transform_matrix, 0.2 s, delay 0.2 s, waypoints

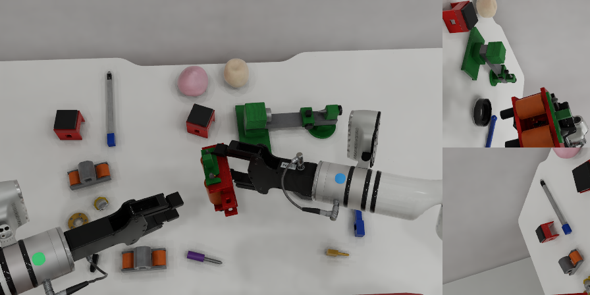R 375 14 180, 35 90 -25, -27 -15 -95, 51. L 291 98 226, 41 -87 -26, 11 -23 97, 34. Camera 95 37 796, 45 -2 -90, -5 -100 0
right matrix: 0.896 -0.270 0.352 0.375 -0.401 -0.154 0.903 0.014 -0.189 -0.951 -0.246 0.180; gripper: 0.051
left matrix: 0.904 0.108 0.413 0.291 0.427 -0.232 -0.874 0.098 0.002 0.967 -0.256 0.226; gripper: 0.034

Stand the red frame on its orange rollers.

right matrix: 0.948 -0.080 0.308 0.372 -0.313 -0.419 0.852 0.017 0.061 -0.904 -0.422 0.154; gripper: 0.009
left matrix: 0.910 -0.113 0.400 0.302 0.316 -0.437 -0.842 0.137 0.270 0.892 -0.362 0.218
